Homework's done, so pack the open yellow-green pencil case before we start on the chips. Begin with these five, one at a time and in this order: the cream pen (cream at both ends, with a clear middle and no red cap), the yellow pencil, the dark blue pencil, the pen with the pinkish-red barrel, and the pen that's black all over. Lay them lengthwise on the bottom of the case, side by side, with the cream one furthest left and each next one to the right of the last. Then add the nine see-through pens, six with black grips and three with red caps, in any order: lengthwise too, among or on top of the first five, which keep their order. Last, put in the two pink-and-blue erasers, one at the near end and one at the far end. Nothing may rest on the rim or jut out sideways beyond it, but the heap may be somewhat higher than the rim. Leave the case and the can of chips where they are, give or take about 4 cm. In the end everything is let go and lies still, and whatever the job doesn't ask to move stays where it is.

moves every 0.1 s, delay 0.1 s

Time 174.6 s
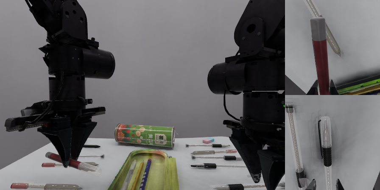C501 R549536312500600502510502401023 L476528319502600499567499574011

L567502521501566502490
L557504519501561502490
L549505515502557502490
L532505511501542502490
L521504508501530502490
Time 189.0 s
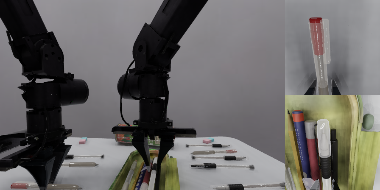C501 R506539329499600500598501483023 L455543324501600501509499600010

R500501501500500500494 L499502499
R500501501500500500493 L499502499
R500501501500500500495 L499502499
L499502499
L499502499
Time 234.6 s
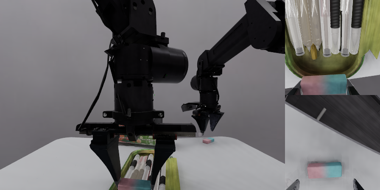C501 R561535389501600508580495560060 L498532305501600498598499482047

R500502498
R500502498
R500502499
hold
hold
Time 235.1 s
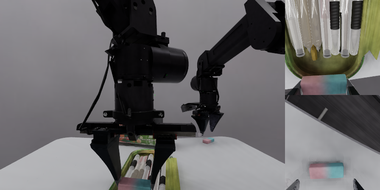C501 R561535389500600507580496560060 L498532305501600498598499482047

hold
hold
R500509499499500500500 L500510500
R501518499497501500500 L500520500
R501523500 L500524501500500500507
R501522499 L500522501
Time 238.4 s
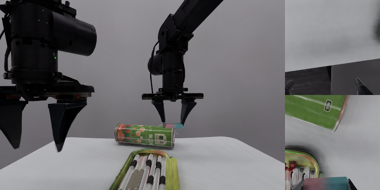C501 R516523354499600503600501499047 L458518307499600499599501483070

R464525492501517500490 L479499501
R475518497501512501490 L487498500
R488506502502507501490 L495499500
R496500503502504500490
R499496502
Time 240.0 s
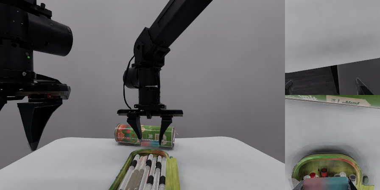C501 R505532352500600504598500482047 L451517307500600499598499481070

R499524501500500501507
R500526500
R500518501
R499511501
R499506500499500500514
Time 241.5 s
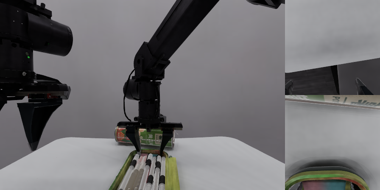C501 R505540352500600504598500482054 L451517307500600499598499481070

R503451498500499500505
R506442498500499501505
R521452492499500500515
R535465487498500500513
R552482482498500499508
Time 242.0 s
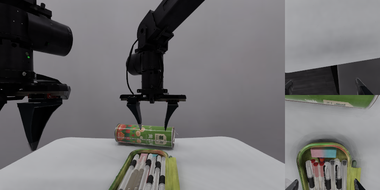C501 R511520349500600503598501483069 L451517307500600499598499481070

R562492481
R565496481
R564497482501498501500
R555497485
R548498487
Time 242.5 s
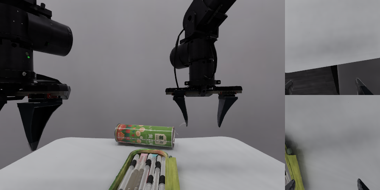C501 R542518340501600501598499481070 L451517307500600499598499481070

R532498491500498501500
R521498494
R508499497
R503499498
hold
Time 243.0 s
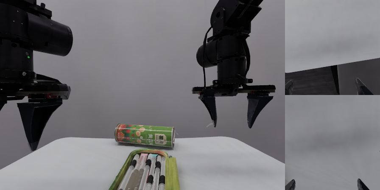C501 R552517337501600500598499482070 L451517307500600499598499481070

hold
hold
hold
hold
hold
hold
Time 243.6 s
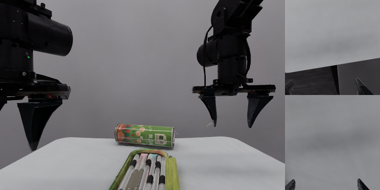C501 R552517337500600500598500482070 L451517307500600499598499481070

hold
hold
hold
hold
hold
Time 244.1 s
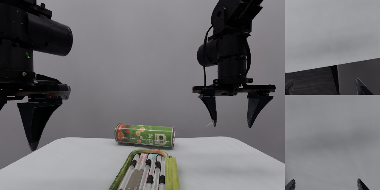C501 R552517337500600500598500483070 L451517307500600499598499481070

hold
hold
hold
hold
hold
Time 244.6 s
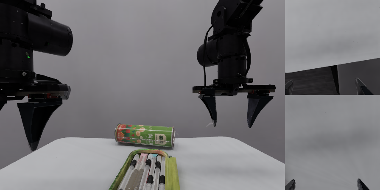C501 R552517337500600500598500483070 L451517307500600499598499481070

done
